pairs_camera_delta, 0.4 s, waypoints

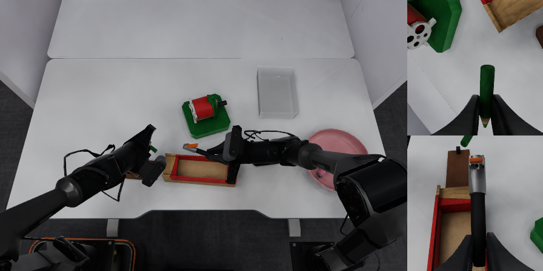R 23 55 805, -84 8 54, 17 -90 40, 11. L -163 25 792, 17 -24 96, -60 75 29, 10. Camera 876, 0 -41 -91

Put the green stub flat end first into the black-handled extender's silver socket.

R: position x=-19 y=+37 z=-22 rotation rx=-16.3 ry=-2.4 rz=+2.6 grip=-11 | L: position x=+7 y=+13 z=-52 rotation rx=+13.3 ry=+2.6 rz=-0.1 grip=-7
